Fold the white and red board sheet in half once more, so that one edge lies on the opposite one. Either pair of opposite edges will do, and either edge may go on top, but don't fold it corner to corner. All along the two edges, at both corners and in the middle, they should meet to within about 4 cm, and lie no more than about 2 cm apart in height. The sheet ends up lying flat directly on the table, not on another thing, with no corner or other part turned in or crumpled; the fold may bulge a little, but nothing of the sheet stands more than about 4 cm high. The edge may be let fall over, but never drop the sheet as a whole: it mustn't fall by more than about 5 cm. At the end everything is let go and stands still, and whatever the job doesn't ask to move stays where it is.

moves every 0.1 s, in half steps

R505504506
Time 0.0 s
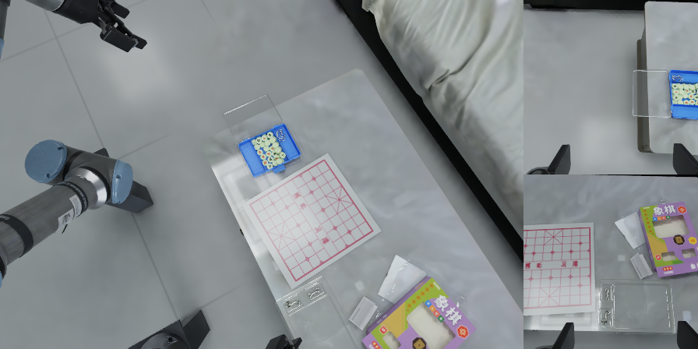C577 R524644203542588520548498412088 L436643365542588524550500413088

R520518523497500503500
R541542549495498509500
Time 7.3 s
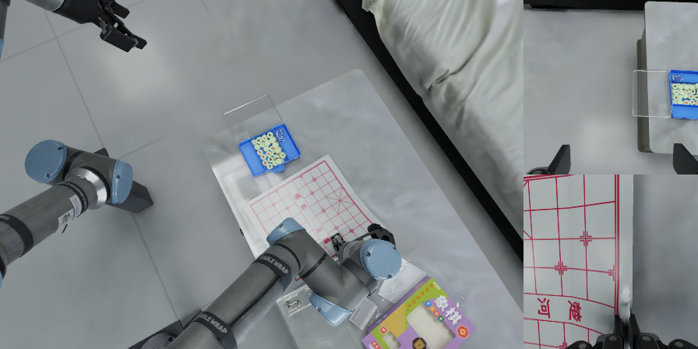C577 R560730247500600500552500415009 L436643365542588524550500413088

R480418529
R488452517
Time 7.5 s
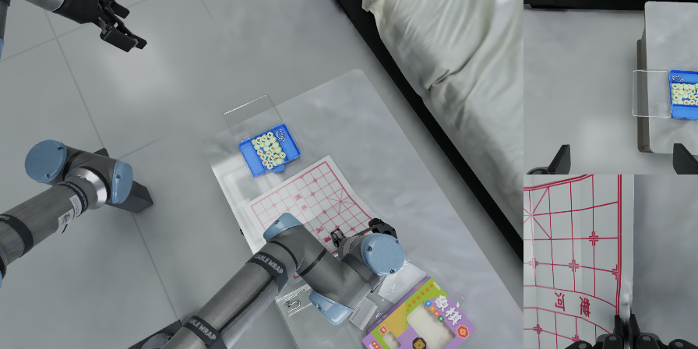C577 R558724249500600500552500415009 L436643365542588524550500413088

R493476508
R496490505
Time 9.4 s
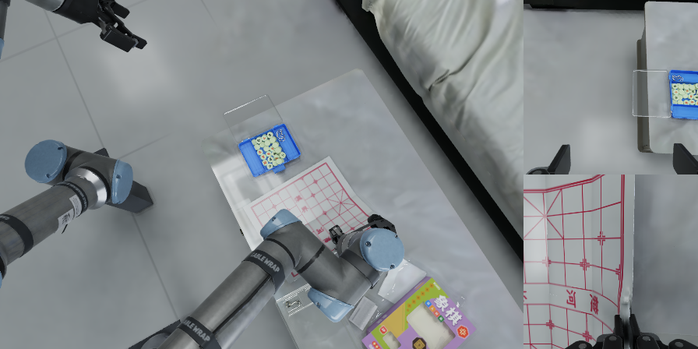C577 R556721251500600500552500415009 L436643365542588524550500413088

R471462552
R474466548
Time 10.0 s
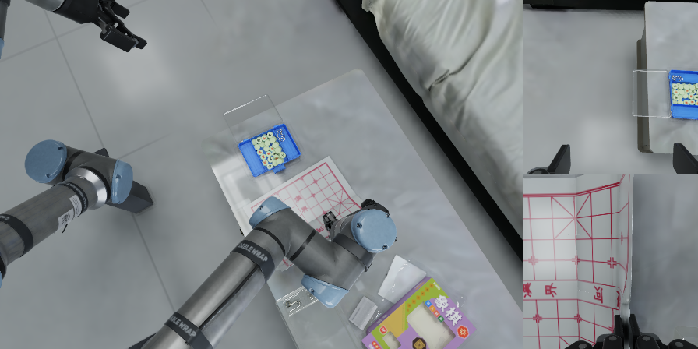C577 R552716259500600500552500415009 L436643365542588524550500413088

R478482541
R476482543
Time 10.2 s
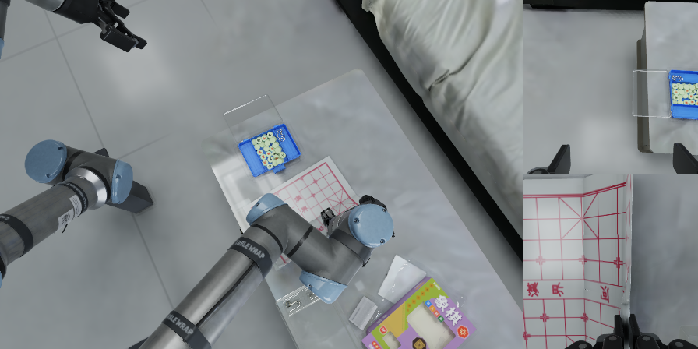C577 R550716261500600500552500415009 L436643365542588524550500413088

R480484538
R480486538
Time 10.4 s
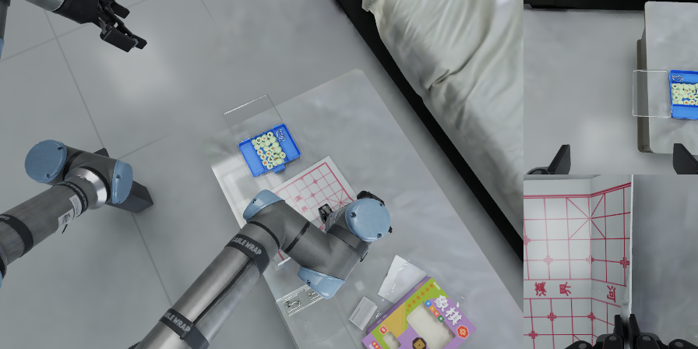C577 R549715264500600500552500415009 L436643365542588524550500413088

R479486540
R477488541
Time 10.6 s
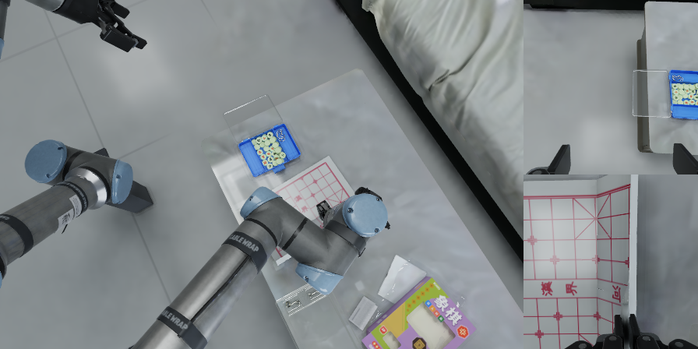C577 R548714266500600500552500415009 L436643365542588524550500413088

R476488543
R477492539
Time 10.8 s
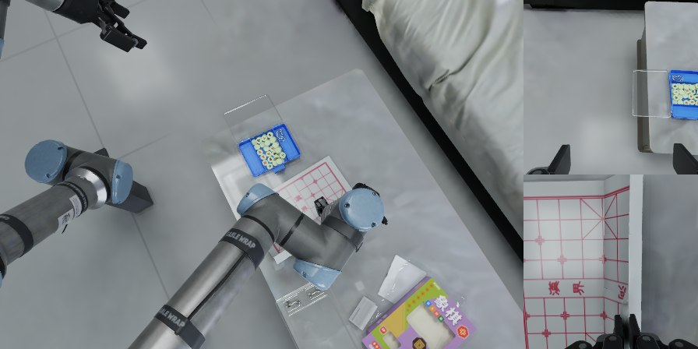C577 R546714268500600500552500415009 L436643365542588524550500413088

R477494541
R477498541
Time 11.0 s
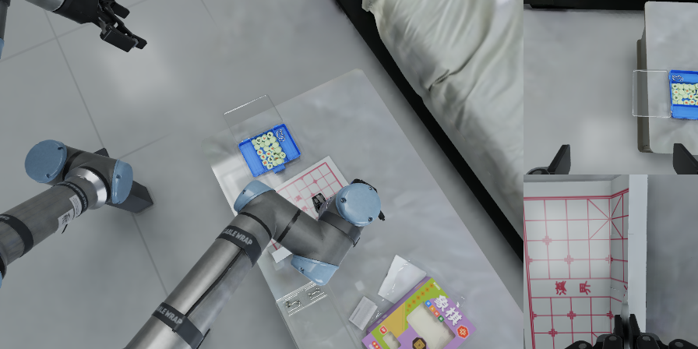C577 R545713270500600500552500415009 L436643365542588524550500413088

R476498543
R475500545
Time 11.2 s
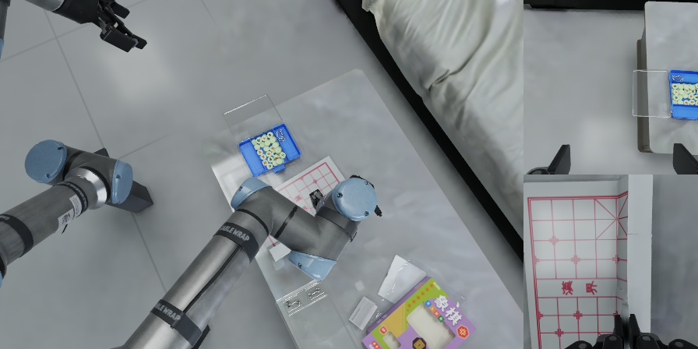C577 R543713273500600500552500415009 L436643365542588524550500413088

R479500540
R479502540
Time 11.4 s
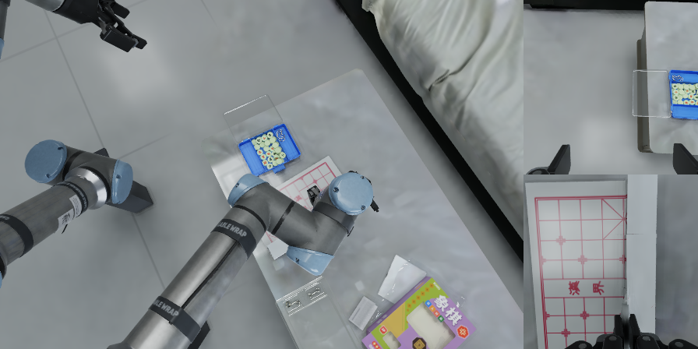C577 R542713275500600500552500415009 L436643365542588524550500413088

R479504540
R477506541
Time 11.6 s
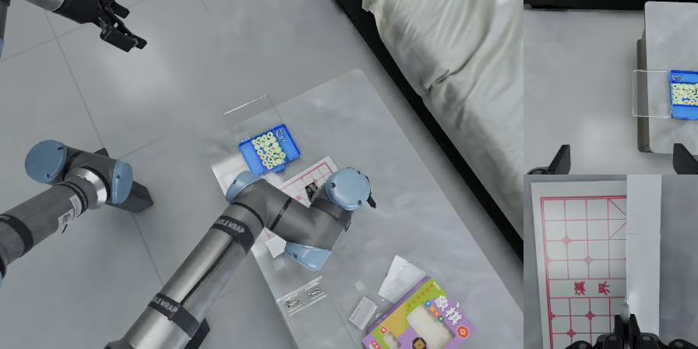C577 R541714277500600500552500415009 L436643365542588524550500413088

R476506543
R479506540
